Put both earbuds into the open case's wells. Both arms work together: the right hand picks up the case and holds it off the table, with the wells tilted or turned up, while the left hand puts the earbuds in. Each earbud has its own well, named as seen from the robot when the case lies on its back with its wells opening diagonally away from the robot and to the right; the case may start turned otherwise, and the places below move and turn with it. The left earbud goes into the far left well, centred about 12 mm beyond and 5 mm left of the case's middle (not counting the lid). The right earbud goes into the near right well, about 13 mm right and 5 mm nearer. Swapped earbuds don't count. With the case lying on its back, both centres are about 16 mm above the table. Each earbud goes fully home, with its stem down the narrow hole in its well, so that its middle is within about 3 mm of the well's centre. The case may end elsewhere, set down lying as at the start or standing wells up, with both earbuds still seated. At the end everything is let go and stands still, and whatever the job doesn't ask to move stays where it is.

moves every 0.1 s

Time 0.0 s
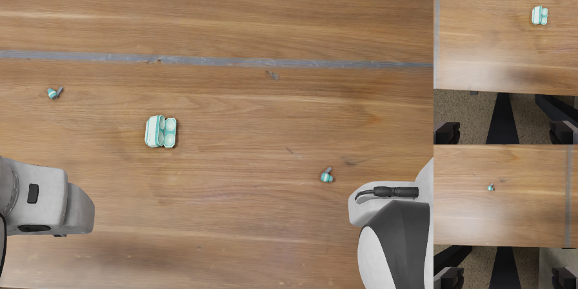C568 R562678294501600499600498497077e558592179 L436679294503600498600497500078e433592180

R491504506500505500500
R481509512500511500500
R470515519500515500500
R462519524499517500500
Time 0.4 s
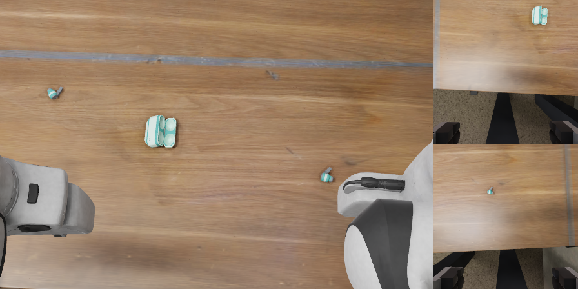C568 R558679297502600501599498488077e557591182 L436679294503600498600497500078e433592180

R458522527499518501500
R466519522498514501500
R466519523498514502500
R464519524499515502500
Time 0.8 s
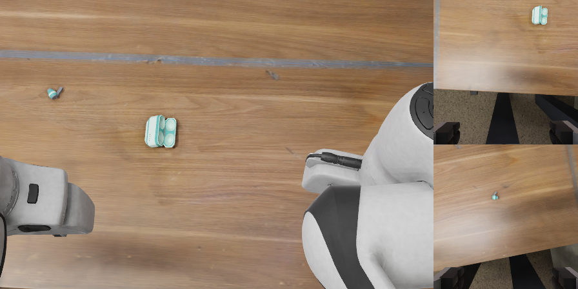C568 R549684303503600500597498474077e556587192 L436679294503600498600497500078e433592180

R460520526499517502500
R466518521499514501500
R465519522499514501500
R463520524499516502500
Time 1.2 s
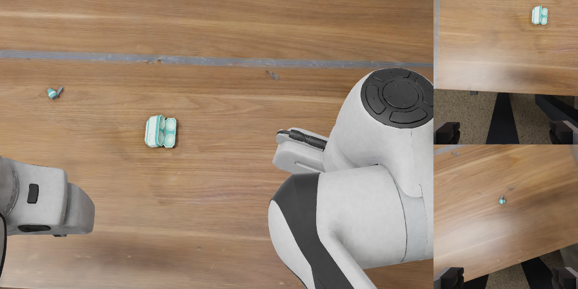C568 R540689310503600501592498461077e554586203 L436679294503600498600497500078e433592180

R459522526499517502500
R466519521498514502500
R466520522498514502500
R465521524499516502500
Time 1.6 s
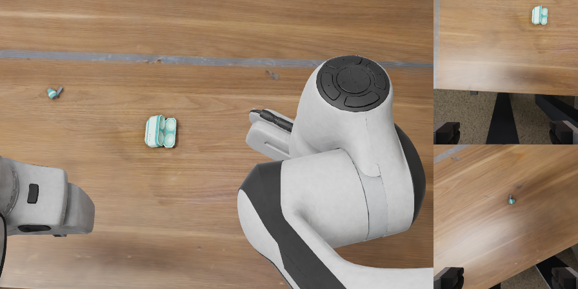C568 R531693316502600500586499448077e553585213 L436679294503600498600497500078e433592180

R462523527499517501500
R469520522499514501500
R469521523499514500500
R468522525499515499500
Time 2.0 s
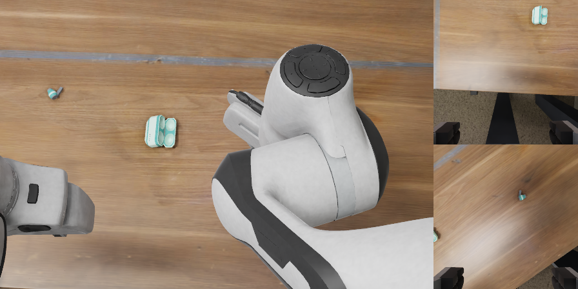C568 R522698322500600500577500436077e552586224 L436679294503600498600497500078e433592180

R463524527499516499500
R469521523499513500500
R467523523499513500500
R466524524500515500500
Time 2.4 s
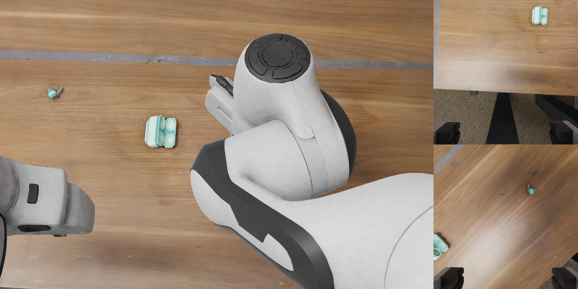C568 R513703328500600499567499426077e552589235 L436679294503600498600497500078e433592180

R462525527500516499500
R468522522500513499500
R466523523500513500500
R466525525500515500500
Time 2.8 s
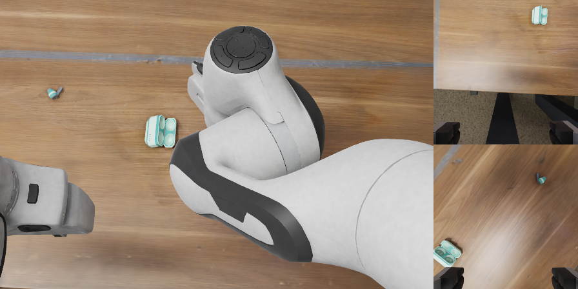C568 R504708333500600500557500418077e550593245 L436679294503600498600497500078e433592180

R463527527500516500500
R470523523500513499500
R469525524500513499500
R467527525500515499500
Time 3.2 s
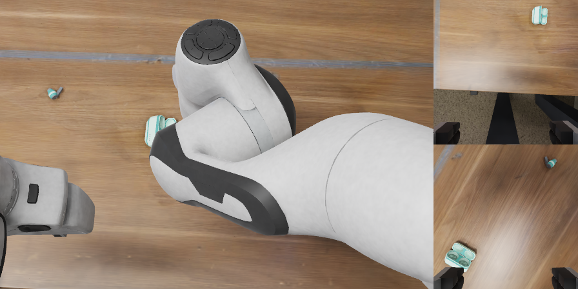C568 R495713339500600500545500411077e547598254 L436679294503600498600497500078e433592180

R464528527500516499500
R470525523500513499500
R470527523500513499500
R469528525500515498500
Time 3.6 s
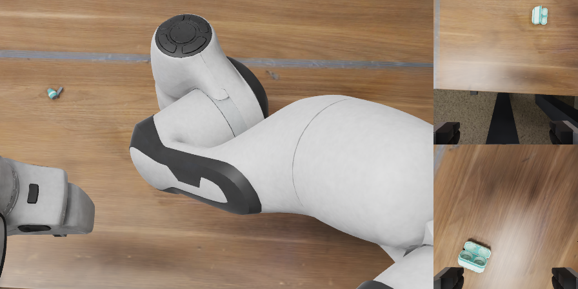C568 R487719345499600500532500405077e542604262 L436679294503600498600497500078e433592180

R466530527500516498500e463534523
R471526522500513498500e464529516
R470528521499513498500
R470527519499514499500
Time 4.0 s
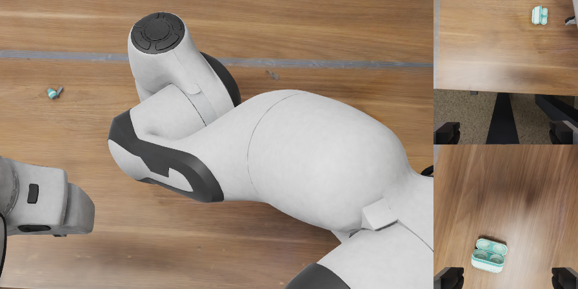C568 R479726351500600501519501402077e534612267 L436679294503600498600497500078e433592180

R473527519498514499500
R476525517498513499500e467531509
R480523515498511499500e467528504
R483520511498510499500
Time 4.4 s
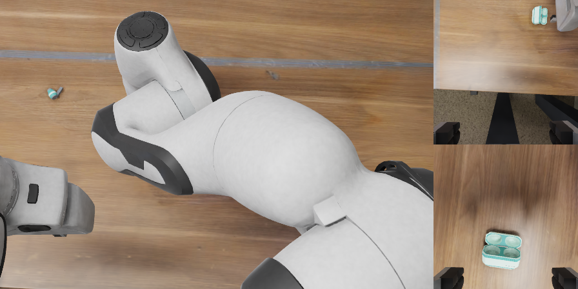C568 R473732356499600501508502400077e527618270 L436679294503600498600497500078e433592180

R486517507498508499500
R490516505498507499500
R493515505498507498500e477516497
R494514504498507498500e476516495
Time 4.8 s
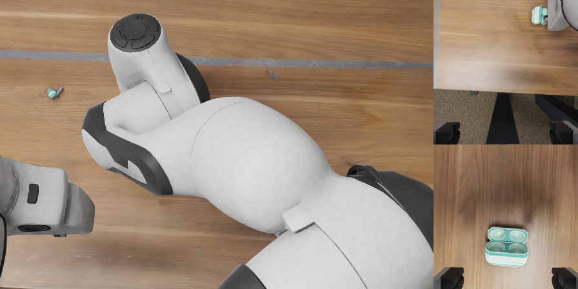C568 R471735358499600501501501400077e522622270 L436679294503600498600497500078e433592180

R493513503498506498500
R492513502498505499500
R494511502498503499500
R497509502498503499500e487511498
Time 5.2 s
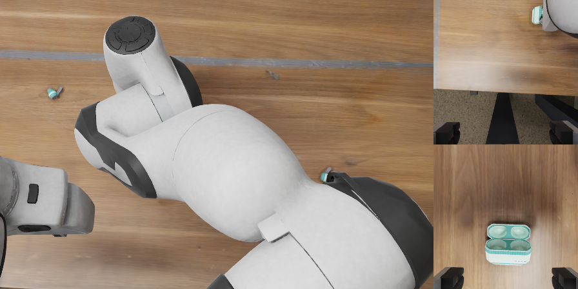C568 R469737358500600501498501400077e519624269 L436679294503600498600497500078e433592180

R499506502498503499500e489509498
R498505501
R498504499
R498505499
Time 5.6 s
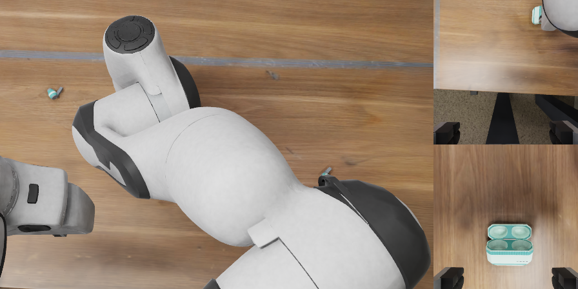C568 R469738358500600501495501400077e517625268 L436679294503600498600497500078e433592180

R499504500
R499504501
R500502501
hold
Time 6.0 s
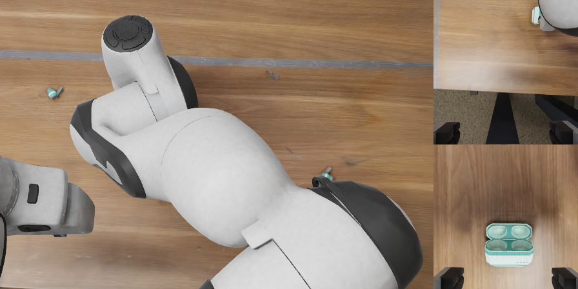C568 R468739359500600500495500400077e516627269 L436679294503600498600497500078e433592180

hold
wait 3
R501505498
R502511498
R502518497
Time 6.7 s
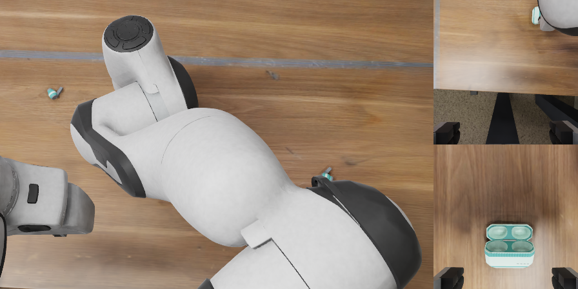C568 R469740358501600499496499400077e515627269 L436679294503600498600497500078e433592180

R502523498e485513496
R501520499e483513493
R500518501
R498516502
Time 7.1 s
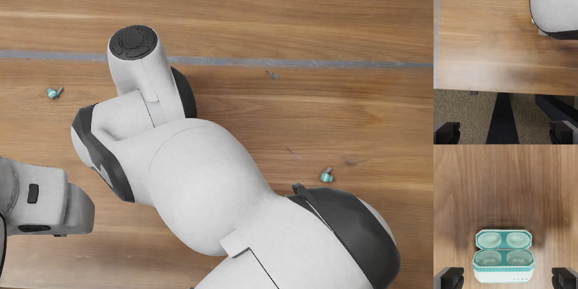C568 R469745357501600497496497400077e512630268 L436679294503600498600497500078e433592180

R498514504
R500512505503501501500e486512494
R501511506503501501500e485512493
R500512505503501500500
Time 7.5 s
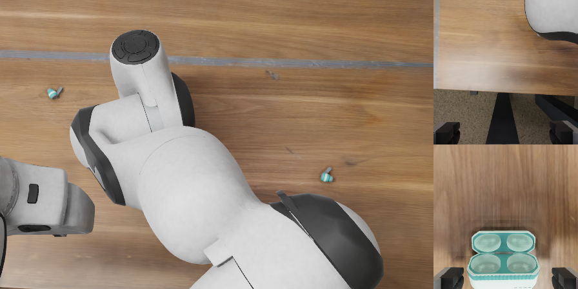C568 R469748357500600497495497400077e509633267 L436679294503600498600497500078e433592180

R499512504
R500512504
R501510505e490511496
R502507505e491509495
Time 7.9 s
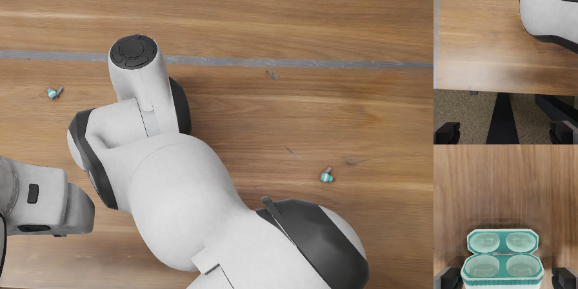C568 R469750357500600498495498400077e506635266 L436679294503600498600497500078e433592180

R502505504
R501504503
R502504502
R503503503
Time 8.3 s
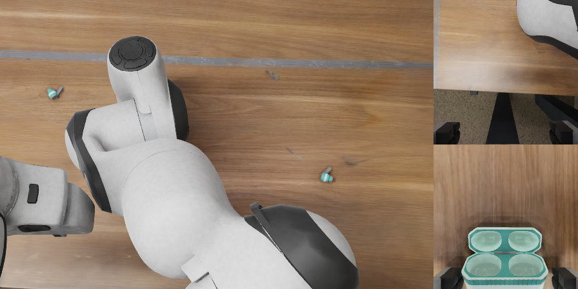C568 R468751357500600499495499400077e505636265 L436679294503600498600497500078e433592180

R504503503
R502502502
hold
hold
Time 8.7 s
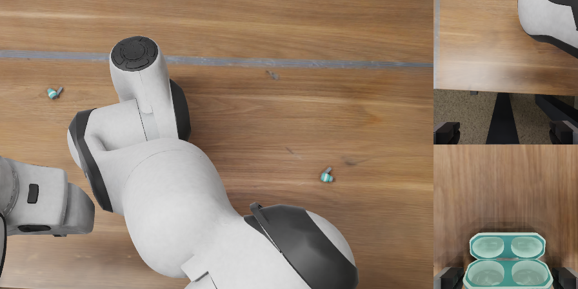C568 R469751358501600499495499400077e505637265 L436679294503600498600497500078e433592180

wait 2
R500500500501500501495
R500500500501500501495
R500501500501500500490
R500501499500500500490
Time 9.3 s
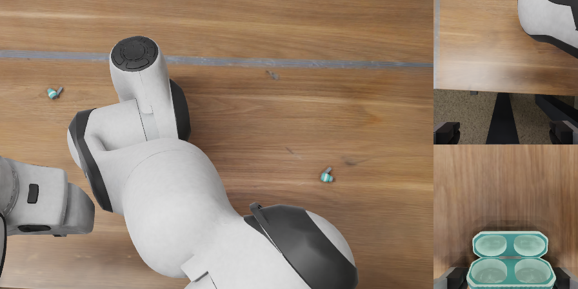C568 R469751358501600500495500400065e505637265 L436679294503600498600497500078e433592180

R500501498500500500490
R500500498500500500490
R500500498500500500495
R500500498500500500495
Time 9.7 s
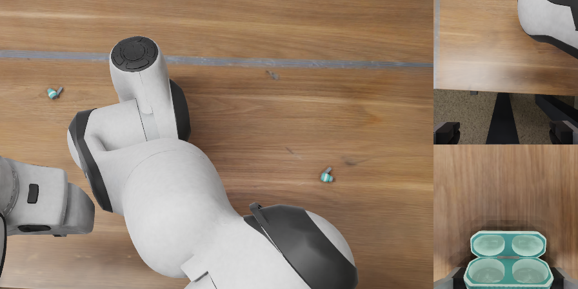C568 R469751358501600500495500400060e505637265 L436679294503600498600497500078e433592180

R501497498500494500495 L497506510502502500464
R502494498500489500505 L493512519503505499464
R505489498500485500500 L489520530504507499481
R509484498499483500500 L485528537503508499500
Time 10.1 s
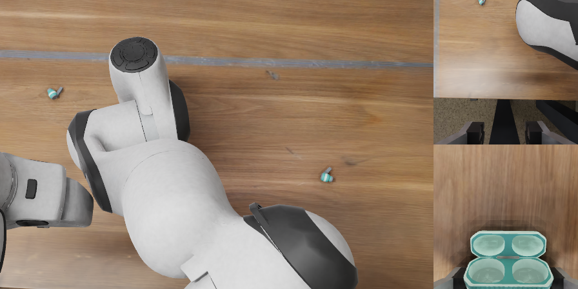C568 R469751358500600501505501400060e505637265 L435681298504600502600496497039e433591184

R512479497499482500500 L483532542503508499507
R512479498499487500500 L486526534501506500500
R516477497500486500500 L487526536501506500500
R520477496500485500500 L487526539502507500500
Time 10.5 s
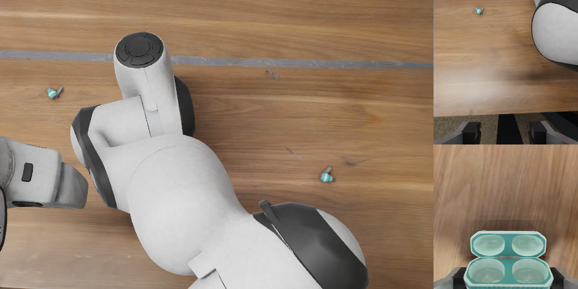C568 R471748359500600501519501402060e506633265 L432688308505600505600496491042e432587197

R524476495500483500500 L486528543503508500500
R521479494499487500500 L489524535502507500500
R522479494499487501500 L489526536502507499500
R524480494500485501500 L489527539503507499500
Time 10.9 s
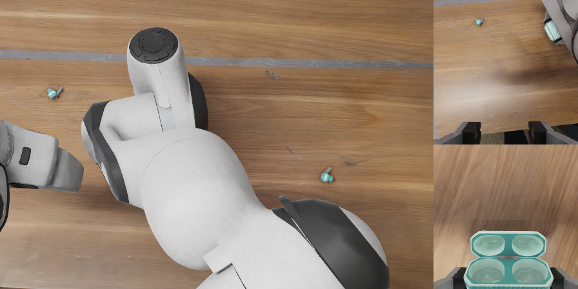C568 R476744359499600501533502406060e510629265 L428695317505600509599497484042e432585210

R527480494500483501500 L488529543504508498500
R523483493500487501500 L490525535502506498500
R523483493500486501500 L490527537502506498500
R524483493500485501500 L490529539503506499500
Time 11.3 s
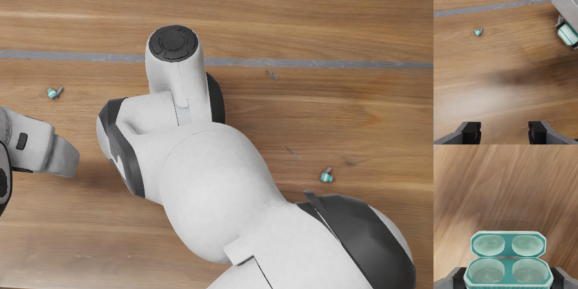C568 R482742358497600502546503411060e513624265 L425701326507599512598496478042e432586223

R527482493501483501500 L488531544504507499500
R522484494501487501500 L490527536503506499500
R524484493501486501500 L489529537503506499500
R524484493501485501500 L489530539504506499500
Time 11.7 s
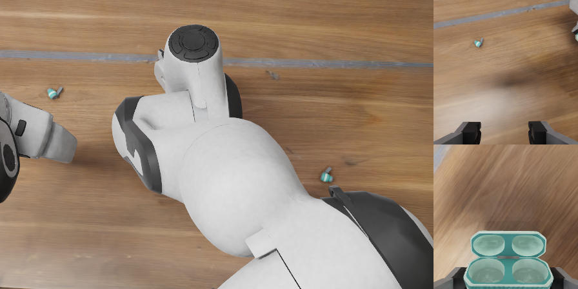C568 R488740358495600503558505418060e517620265 L423707336509598515596496472042e432588236

R527484493501483502500 L487532543504507499500
R523485493501487501500 L489527535503506500500
R524485493501486502500 L488530537503506500500
R524485493502485502500 L488531539504506500500
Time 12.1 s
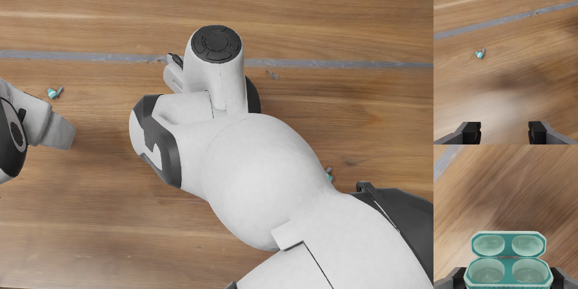C568 R494738357493600504568508427060e522617265 L421714345510598518594496466042e433592247

R526485493502483502500 L486534543505507499500
R522486493502487501500 L489529535504506499500
R523485493502486502500 L489531536504506499500
R524485493502485502500 L489533538504506499500
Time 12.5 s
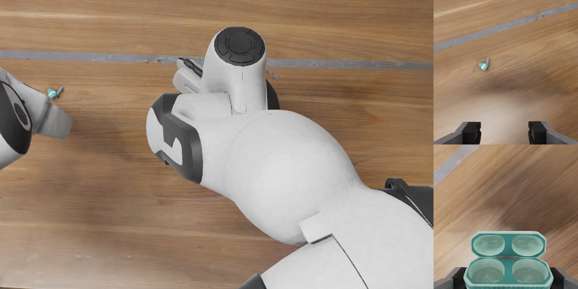C568 R500737357491599505577511438060e526614265 L418721354512597520592497460042e432598258

R526486493503483503500 L488535542505507499500
R522487494502487502500 L490530535504505499500
R523487493502487503500 L490533536505505499500
R523487493503486503500 L491535537505506499500
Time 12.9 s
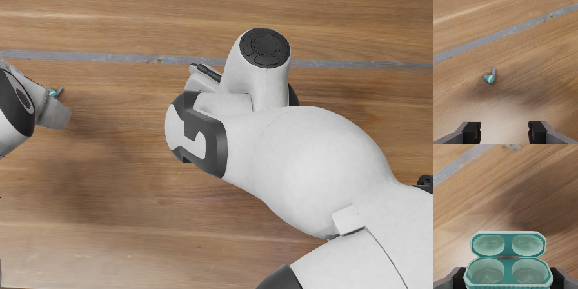C568 R507736356488599507585514450060e531611265 L416728363514596523589498455042e429605267

R525486493504484504500 L491539540506507498500
R520487493503488504500 L492533533505505498500
R525486493504485505500 L494534530505505498500
R530486492505481506500 L496535528506505498500
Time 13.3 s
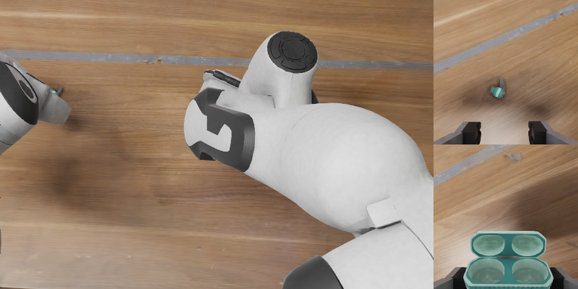C568 R513735356484598509591518464060e537609265 L415736371517595525586498449042e425612274

R536486492507477507500 L498527522505504499500
R542485492509476507500 L498519516504502499500
R543484492510476507500 L498512511
R542484492511476508500 L499506508
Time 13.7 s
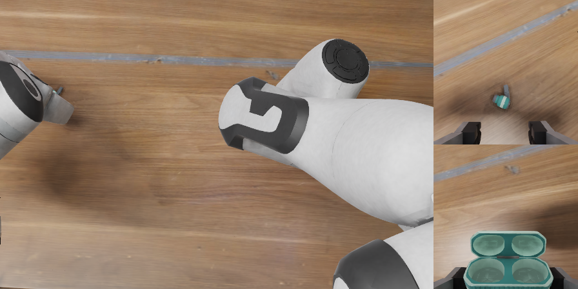C568 R525733355475596512596526488060e547606265 L414741374518595527585499447042e423617278

R540484491512476508500 L499504506
R539485492512476508500 L499504505
R539486492513476507500 L499505504
R539486492514476507500 L499504502
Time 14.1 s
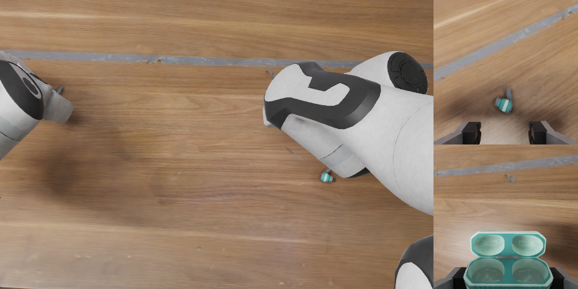C568 R538732353465592518593533514060e558604264 L414742375518594528585499447042e423618278

R538487492515477508500 L500503501
R537486492515477509500
R536486493516477510500
R536486493516478510500
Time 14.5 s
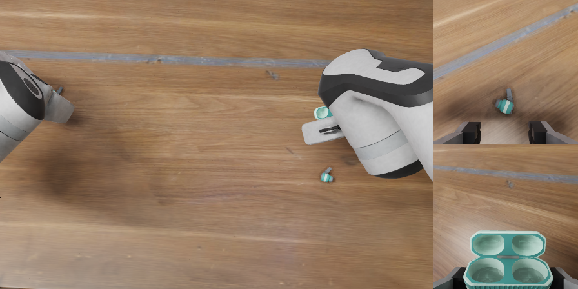C568 R550731352455586523586534539060e568603262 L414742376519594529585499447042e423619279

R536486494517479510500
R535486494518479510500
R533486495519480511500
R531486496520481511500
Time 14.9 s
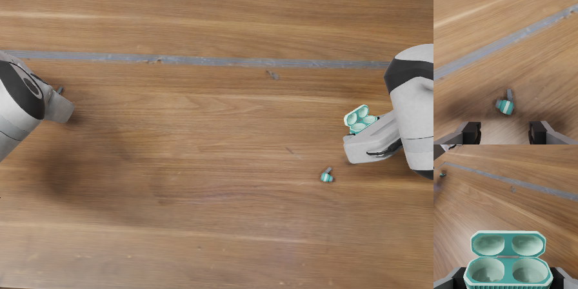C568 R562730350444578528573530561060e576603260 L414742376519594529585499447042e423619279

R520487498515486509500
R517488500515487509500
R513489502515487509500
R510490504514489508500
